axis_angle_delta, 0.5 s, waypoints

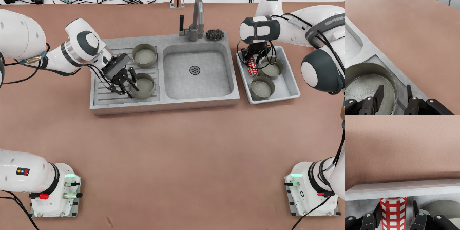R 584 -370 19, -18 -7 -98, 12 -99 5, 51. L 366 211 117, -45 -53 -72, -78 63 2, 41. Camera -99 33 1037, 36 1 -93, 0 -100 -1

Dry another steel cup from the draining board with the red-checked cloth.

right position: 0.4 0.8 -0.2; rotation: 0.91 -0.23 -0.35 2.8; gripper: 5.1
left position: -0.1 -0.3 -0.8; rotation: -0.98 -0.04 -0.21 1.3; gripper: 4.1
